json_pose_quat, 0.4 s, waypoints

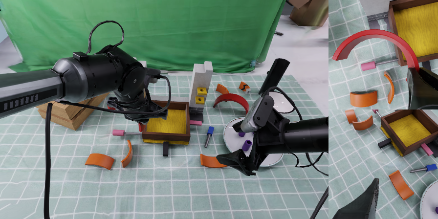R 275 -139 130, 38 58 -72, 84 -54 1, 99. L 350 77 120, 33 -8 -94, -26 -97 0, 7. Camera 12 29 517, 69 -2 -73, 1 -100 3
{"right": {"position": [0.275, -0.139, 0.130], "rotation": [0.177, -0.813, -0.446, -0.330], "gripper": 0.099}, "left": {"position": [0.350, 0.077, 0.120], "rotation": [0.020, 0.977, -0.130, 0.171], "gripper": 0.007}}

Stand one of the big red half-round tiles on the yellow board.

{"left": {"position": [0.376, -0.024, 0.124], "rotation": [0.048, 0.951, -0.254, 0.168], "gripper": 0.000}}
